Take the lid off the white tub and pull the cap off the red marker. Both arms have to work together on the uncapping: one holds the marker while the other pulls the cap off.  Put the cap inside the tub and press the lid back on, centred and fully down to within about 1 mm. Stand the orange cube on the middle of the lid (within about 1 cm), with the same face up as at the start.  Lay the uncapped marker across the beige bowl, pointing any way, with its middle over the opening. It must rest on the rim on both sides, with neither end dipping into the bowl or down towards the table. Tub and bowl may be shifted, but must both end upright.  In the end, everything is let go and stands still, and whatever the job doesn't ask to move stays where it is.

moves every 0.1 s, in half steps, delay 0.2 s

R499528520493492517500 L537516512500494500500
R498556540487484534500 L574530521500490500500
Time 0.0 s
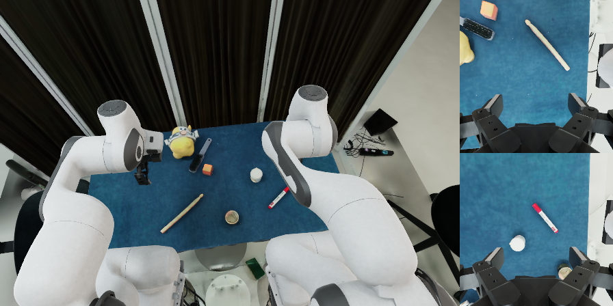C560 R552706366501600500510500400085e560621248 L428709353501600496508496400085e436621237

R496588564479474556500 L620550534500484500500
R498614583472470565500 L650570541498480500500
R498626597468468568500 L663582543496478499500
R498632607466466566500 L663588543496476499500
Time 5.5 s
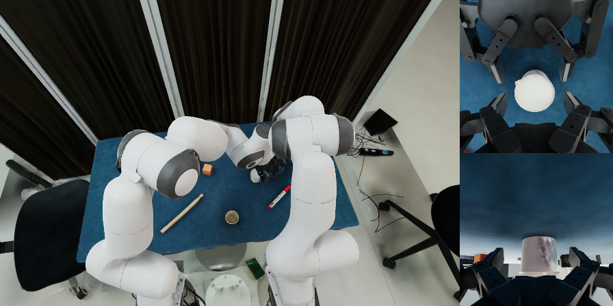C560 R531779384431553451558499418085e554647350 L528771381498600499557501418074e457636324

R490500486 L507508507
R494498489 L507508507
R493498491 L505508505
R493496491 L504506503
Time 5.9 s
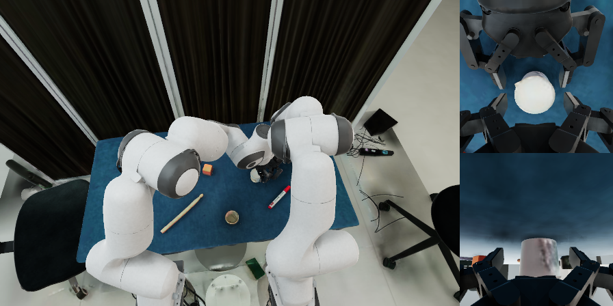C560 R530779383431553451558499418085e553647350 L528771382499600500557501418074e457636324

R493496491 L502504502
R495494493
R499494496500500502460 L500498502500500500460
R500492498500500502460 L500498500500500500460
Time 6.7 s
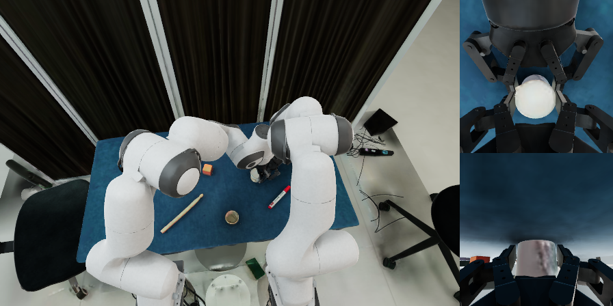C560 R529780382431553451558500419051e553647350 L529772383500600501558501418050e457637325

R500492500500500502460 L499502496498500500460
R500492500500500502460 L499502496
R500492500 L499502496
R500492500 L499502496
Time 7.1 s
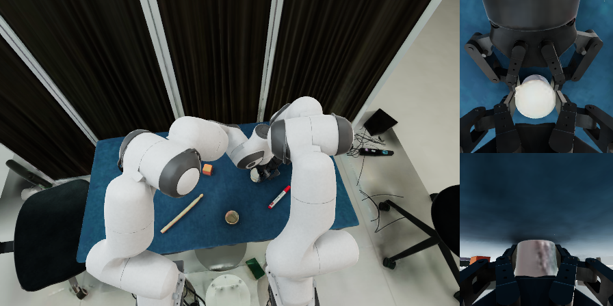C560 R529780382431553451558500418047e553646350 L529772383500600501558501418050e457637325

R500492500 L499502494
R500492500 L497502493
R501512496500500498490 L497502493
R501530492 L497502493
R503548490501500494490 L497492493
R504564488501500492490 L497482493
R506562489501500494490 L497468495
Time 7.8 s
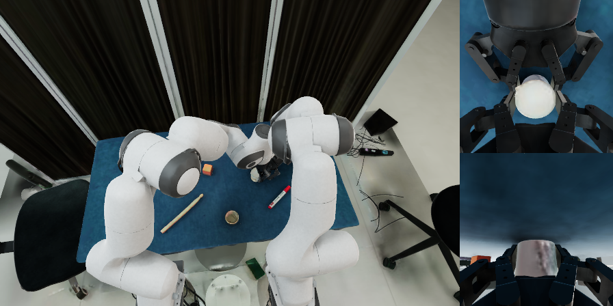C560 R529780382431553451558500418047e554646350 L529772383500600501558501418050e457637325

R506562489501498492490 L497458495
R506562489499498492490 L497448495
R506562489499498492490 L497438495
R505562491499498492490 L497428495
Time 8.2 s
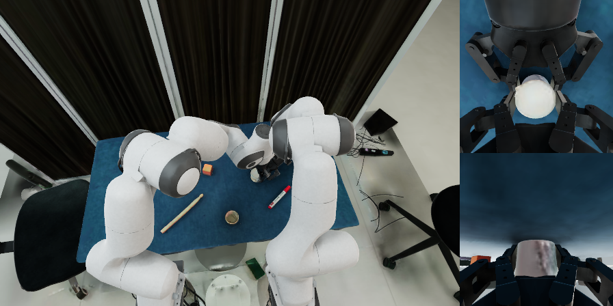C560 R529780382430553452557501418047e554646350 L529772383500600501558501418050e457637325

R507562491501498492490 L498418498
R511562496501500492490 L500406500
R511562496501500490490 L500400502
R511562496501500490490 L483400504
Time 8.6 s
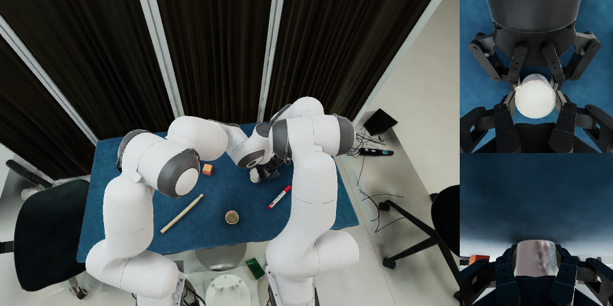C560 R528780381430552451558500418047e554646350 L529769382499600499558500419050e457635324

R511562496501500490490 L462406500
R510544500501500492490 L425418501
R508526501501500494490 L397428499
R508510503501500496490 L363446498498528500490
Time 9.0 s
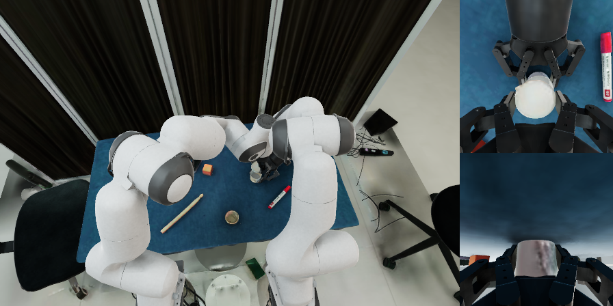C560 R528780381430552451558500418047e554646350 L528757385500600501558501419050e454630318

R505494507500500498490 L343462497498554500490
R505496505500500498537 L331476495498574500490
R506500503498500498537 L329486496500582498490
R507508497496500497537 L333494497500586498490
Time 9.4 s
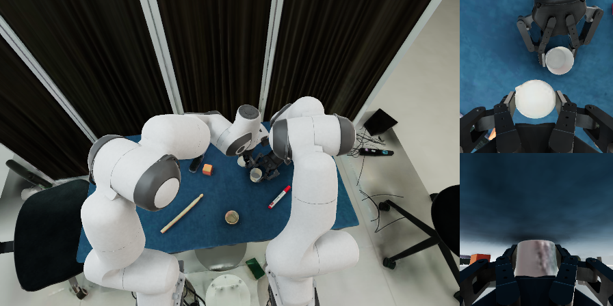C560 R528778382430552452558502418047e554646349 L507751389499600499540500408050e446624312

R507516495497500495530 L337498496503590496490
R525498506495500495518 L363504494503580496490
R545478521495498495506 L386510493503568496490
R566450534497498495500 L423526488502542498490
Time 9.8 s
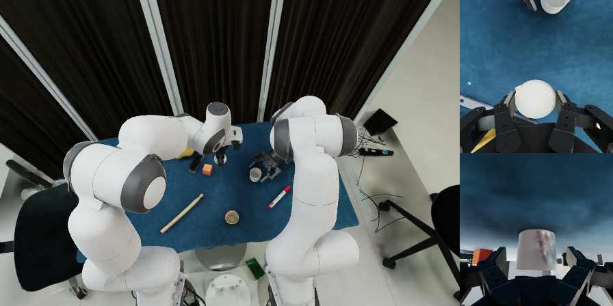C560 R528777383429552452557502418081e555644348 L485753391499600499501499400050e440621308

R582430547497498495500 L451538489502522498490
R581404524511494479491 L475550488502510498490
R573388497524490463491 L489562492502508498490
R557386442539486443479 L494550497502506500490
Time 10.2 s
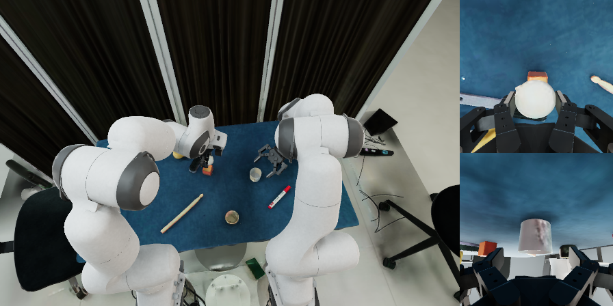C560 R535769387429552453557503418084e557641345 L473758391500600499480499402050e437621309

R540386397551482431487 L496534499
R531424349560482424474 L498514502
R528462316564482425486 L497500504
R525504324558484440481 L497492508
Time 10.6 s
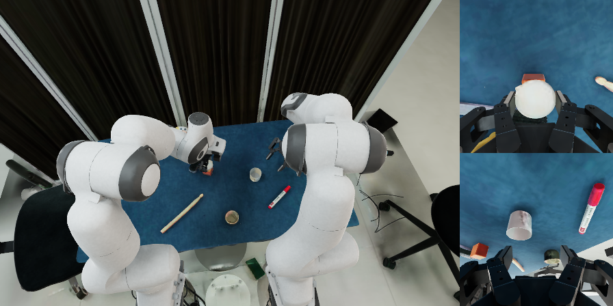C560 R548752381455580461565500424062e559623318 L472766389500600498477498403050e436624313

R521532345550486453493 L495492505
R515556403532492473494 L495494503
R511570453519496485500 L496494501
R513554492507498493500 L496494501
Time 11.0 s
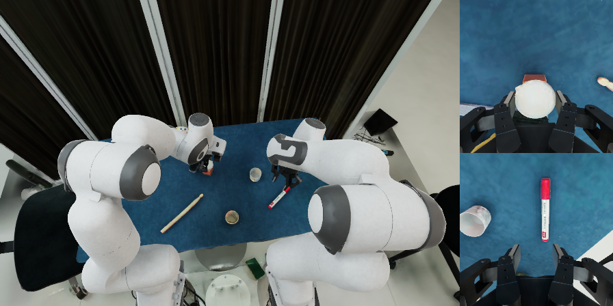C560 R551753358480596480570499428043e563613285 L472766390500600499477499403050e436624313

R514536512501498494500 L498494500
R513522522 L498494500
R511518524 L498496498
R511516524 L499498496
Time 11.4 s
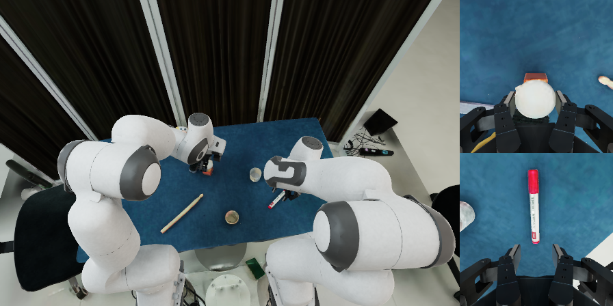C560 R551758352483598486570501428042e564613279 L472765391500600500477500403050e436624313

R511516524 L499500496
R509516520 L499502494
R507518509 L499502494
R504518501 L499502494
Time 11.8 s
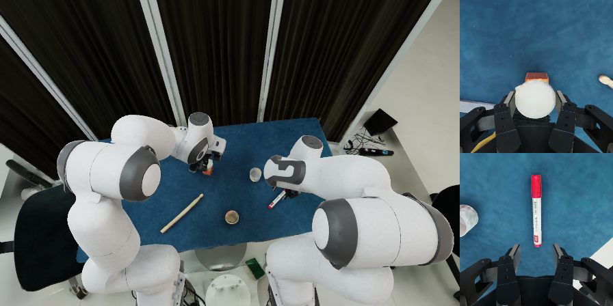C560 R551758354484598487570502429042e564613280 L472764391500600500477500403050e436623313

R503514494 L499502496
R501508494 L499502496
R499500496
R498494498
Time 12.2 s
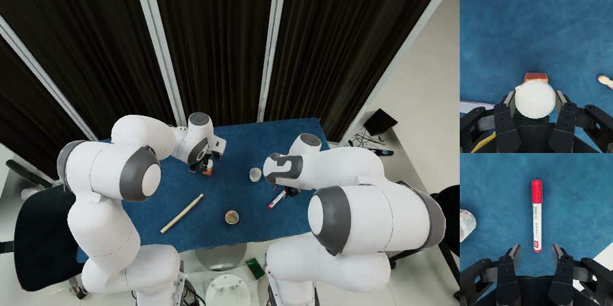C560 R552761355485598484571499429042e563613286 L472765390500600500477500403050e436623313

R498492500
R498492498
R496492497
R496492497
R496492497
R496492497
R496494497
R497494495
R499496494
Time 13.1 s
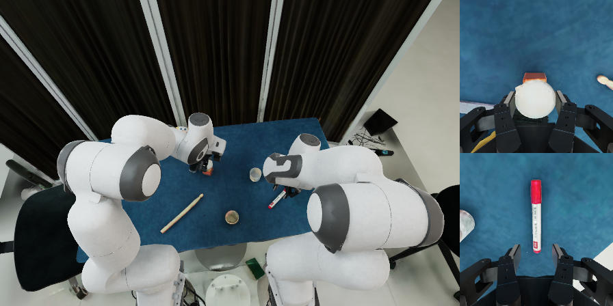C560 R552761355485598484571499429042e563613286 L472765390499600500477500403050e436623313

R499498492
R499500492
R501502494
hold
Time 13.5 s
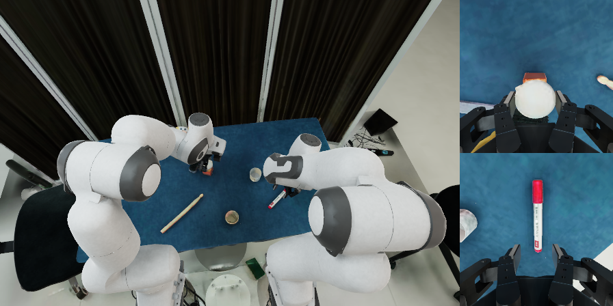C560 R552760355485598485571500430042e563613285 L472765390499600500477500403050e436623313

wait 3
R505522505 L501508504
R507544507 L503518509
R509566509 L502524510
R510586512 L504532511
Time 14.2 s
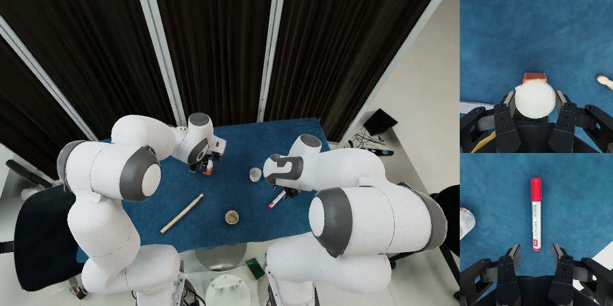C560 R552761354485598485571500429042e563613285 L472765390499600500477500403050e436623313

R513588510 L508536511
R515582510497498493500 L511540510
R512572512497498493500 L511536510
R509562518497498493500 L511530510
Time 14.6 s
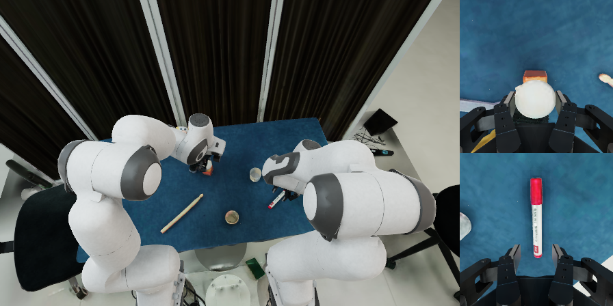C560 R552767354482597486570503429042e561614293 L471766390498600500477500403050e436624314

R508554517499498494500 L510524512
R506550517499498494500 L510518512
R504546515499498494500 L510516512500500498520
R504544515499498494500 L508512511500500498520
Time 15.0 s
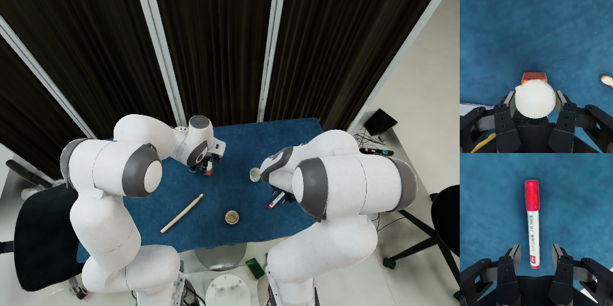C560 R553774354483597486570502429042e558615303 L471769390499600500477500403050e436625316

R502538514 L506506511500500498520
R502534512 L503502509500500498512
R502530512 L500470502
R502526512 L496438497
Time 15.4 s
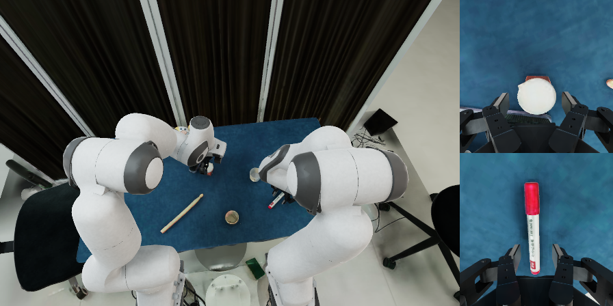C560 R553776355483598486570502429042e556616306 L473771392500600500477500403070e436626317

R502526512 L492404485
R502524512 L486376470
R503524507 L478378444493502481494
R504524501 L475404438493502479494
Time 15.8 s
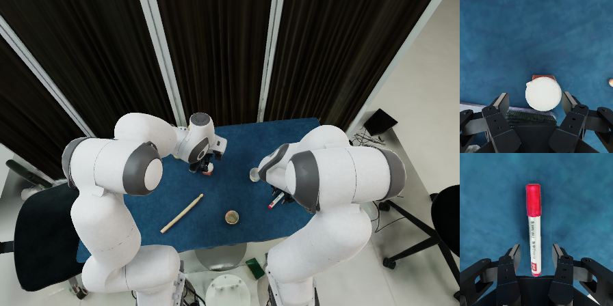C560 R553776356483598486570502429042e555617308 L473766394501600501478501402070e436625315

R505520495 L462426417489504464495
R505512493 L463458424490502470500
R503504494498500500460 L458468405486504455493
R500496498500500502460 L470476419492502462493
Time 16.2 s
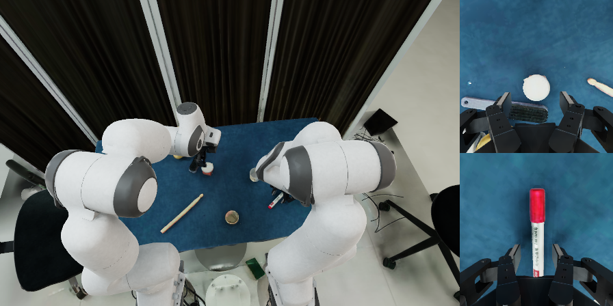C560 R554780356486598485571499429042e553618312 L472751389517599496478500403064e436618302

R498492500502500502460 L467472398488502446494
R498492500502500502474 L461464383486502433493
R498492500502500502485 L454456366484502419493
R498492500502500502485 L450454373488498421489
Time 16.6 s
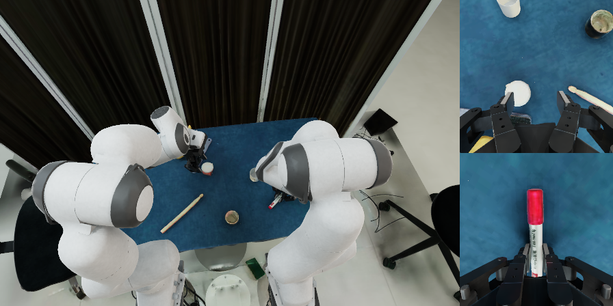C560 R554780356486598484571499430015e553619314 L468749378542590487476497403056e435616296

R498492500502500502485 L458456389491496426500
R498492500 L481466424498496449500
R498492500 L503474456502496470500
R498464500 L519482481504496484500
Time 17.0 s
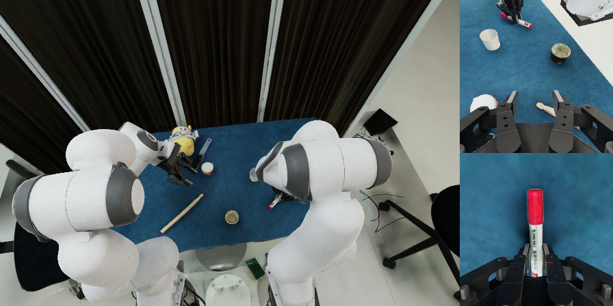C560 R554780356486598485571499430015e553618313 L459745362570568479475496403045e431615293

R498438500 L526484488506498489500
R487416494502494500490 L524486489505498491500
R474404488504486501490 L522486491505498491500
R446410480510458500490 L516490490505498495500
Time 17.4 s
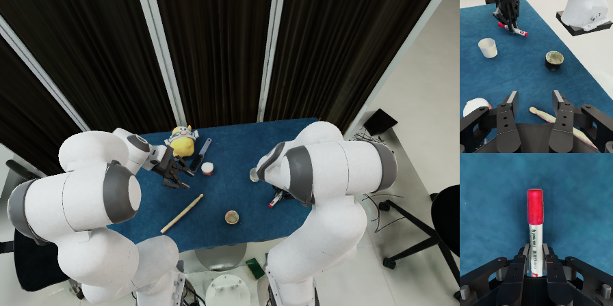C560 R554777358486598485572499431015e555617309 L458744360573565479475497403045e430615293

R429424477514434498490 L510492489
R411438474517416494490 L501492490
R399450473517406492490 L497492493
R395458474518402491490 L494494497
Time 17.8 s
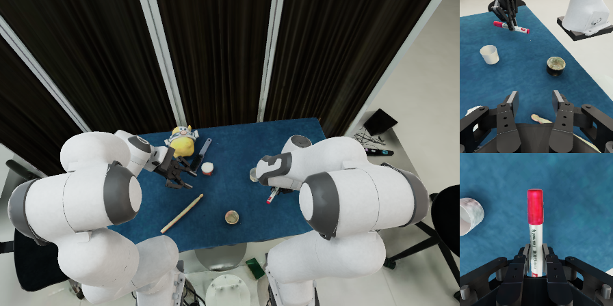C560 R546764358489599488586503448015e560614293 L461743360575563480476499403045e430615292

R398464477520400491490 L496496501
R402468479518398491490
R404472481517398492490
R403478483513398494490
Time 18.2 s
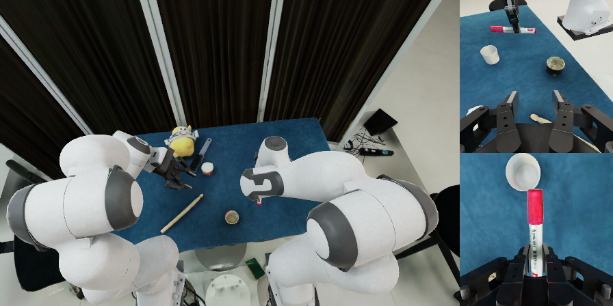C560 R529758356496600494600504496015e561613283 L461742359575564482476500403045e432615290

R402484489509396495490 L502504502
R400490495505396497490 L502504502
R399496499503396496490
R399506499501396494490
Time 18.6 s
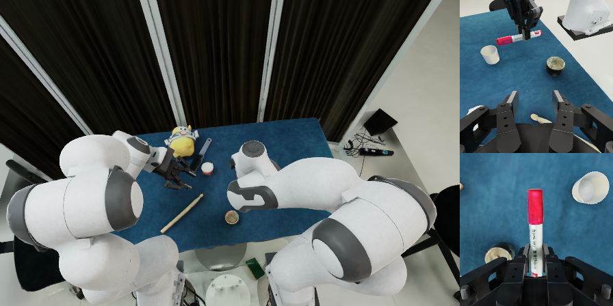C560 R511753353497600500585503553015e561613282 L461742359575564482476500403045e432615290

R399516501499398492490
R407522502498408490490
R414526505498416490490
R442528507498444490490
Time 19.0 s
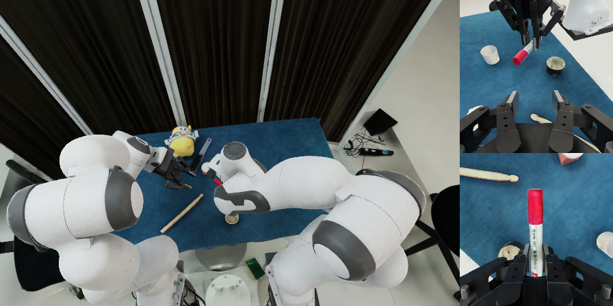C560 R496750352496600502546500589015e559613285 L461742359575564482476500403045e432615290

R469528507497470491490
R489526506497488491490
R499522506497494493490
R501518504497496493490 L499500504
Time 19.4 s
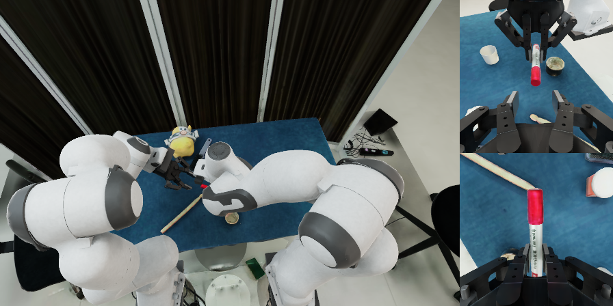C560 R489751352497600501526500597015e554613289 L461742359575563481476500403045e431615290

R501518504497498493490 L499498506
R501516506497498493490 L499498506
R499514506 L499498506
R499510506
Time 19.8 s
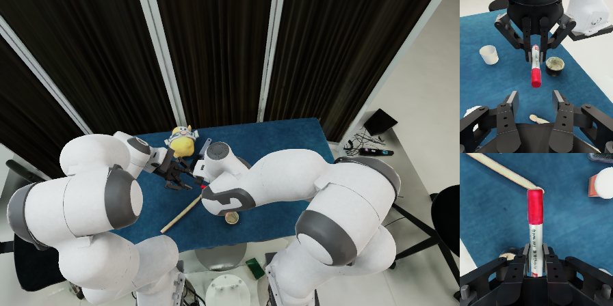C560 R489752352498600500524500597015e553613290 L461742359575563481476499403045e431615290

R499504504
hold
R504496501
R504494499
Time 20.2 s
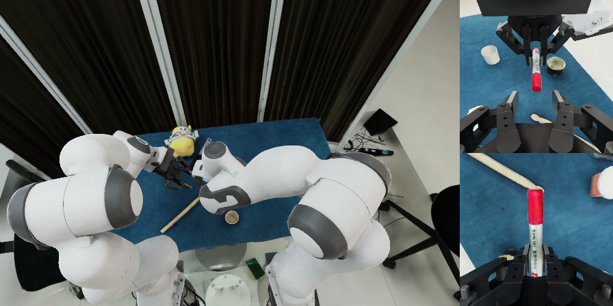C560 R488754353500600499524501597015e550614292 L461742359575563482476500403045e431615290

R502494498
R503494496
R501494496
R501494496 L519518495
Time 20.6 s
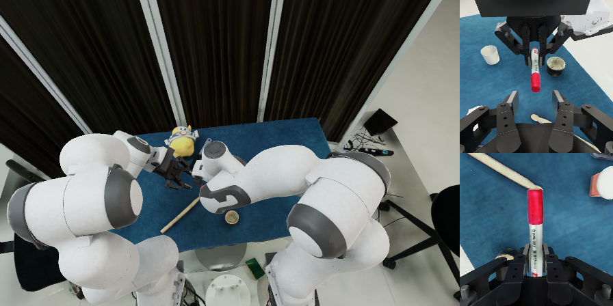C560 R489754353501600499523501597015e550614293 L461742359575563482476500403045e431615291

R501494496 L540536490
R503494496 L551548485
R503494496 L554554478
R503494496 L548550475
R503494496 L538542477
R503496496 L523528481
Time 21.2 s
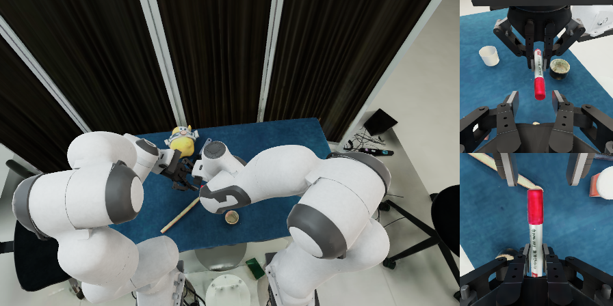C560 R489754353501600499523501597015e550614293 L468747359576563481477499403045e431616294

R503500496 L510518485
R503502496 L502510488
R503502496 L498508488
L498506488
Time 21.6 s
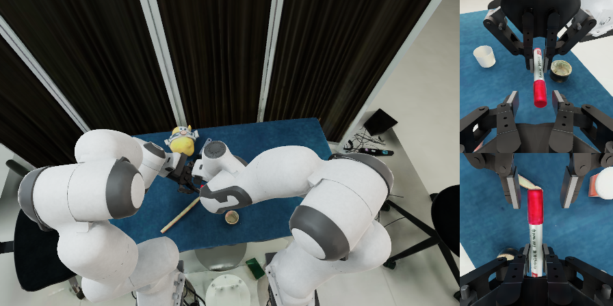C560 R489753353500600499523501597015e551614292 L472751358576562480477498403045e431617298

L498506488
L498506488504500501460
L500502490504500501460
L499498494502500500460
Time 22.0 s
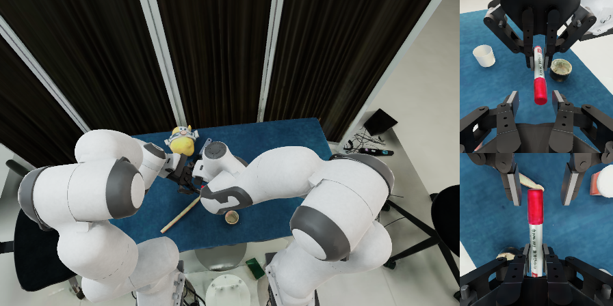C560 R489754352500600499524501597015e551614292 L472752357576563481477499403043e431617298

L498496498502500500473
R496500501 L498492502502500502482
R496500501 L498492502502500502482
R496500501 L498492502500500502482
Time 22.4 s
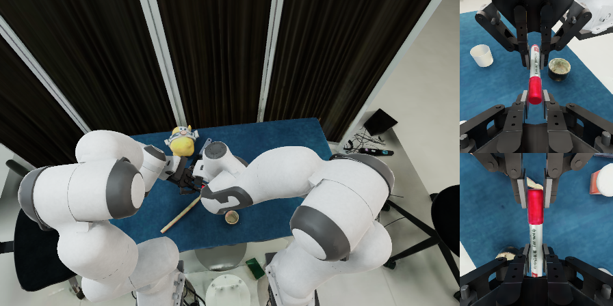C560 R489754352501600499524501597015e551614292 L472753356576562481476500403018e431617297

R496500501 L500494502
L500496502
hold
R498504500
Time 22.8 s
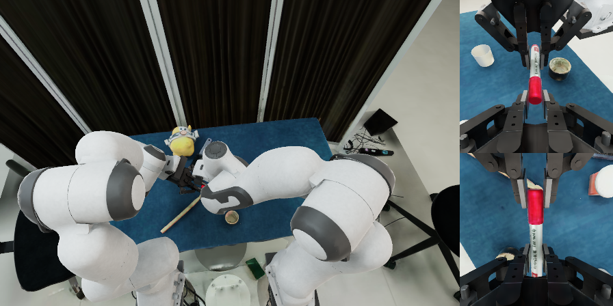C560 R489753353500600500524500597015e551614292 L472752356575563482476501403018e431616297

R507506497 L487496504
R517508494 L473492506
R526510492 L458490510
R536512489 L446488512
R549514485 L437486517
R563518483 L426484519
